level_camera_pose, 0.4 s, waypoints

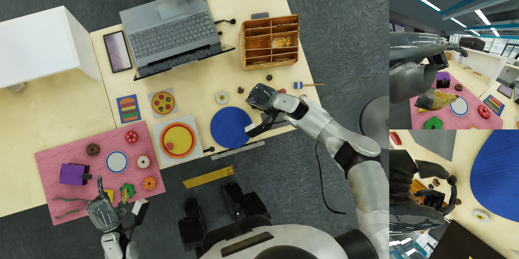R 235 1245 167, 0 100 0, -88 0 47, 20, tips 28 112 124, 18 138 134, 2 107 74, -20 110 78, -39 109 74. L -269 1073 -121, 2 67 74, 68 53 -50, 96, tips 56 -84 126, 70 -188 119, 28 -105 68, 7 -114 72, -12 -119 68. Camera 1263, 0 100 6, 100 0 0
R559811292500600500412500547020t500500500i500500500m500500500r500500500l500500500 L433768220502567574568553450096t500500500i500500500m500500500r500500500l500500500

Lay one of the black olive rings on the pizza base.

R546795284498600504406497535000
